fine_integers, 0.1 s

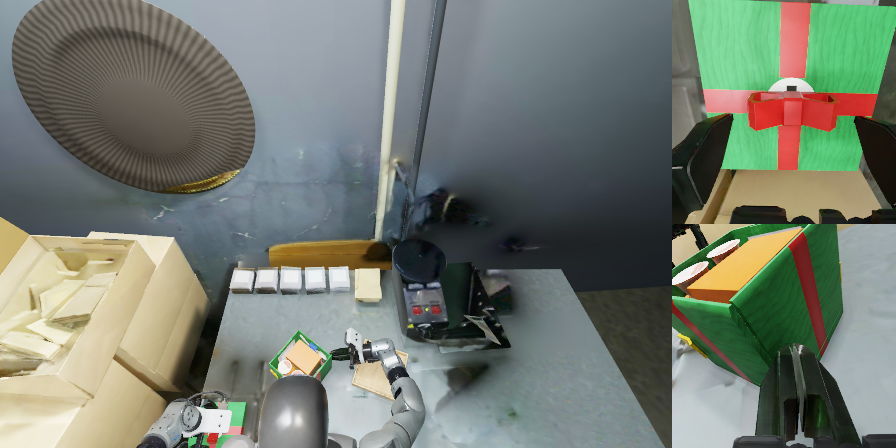R 288 -55 68, 3 96 -27, 94 -12 -33, 0. L 108 278 64, -2 -16 -99, -100 4 2, 81. Camera -50 -46 1071, 66 -4 -75, -4 -100 1
28786,-5468,6783,-16031,-10837,-8575,0,10792,27773,6392,20857,-21731,1482,8080

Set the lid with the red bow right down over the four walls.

28786,-5469,6784,-16042,-10840,-8585,0,10456,27683,5424,20826,-21681,1357,8142
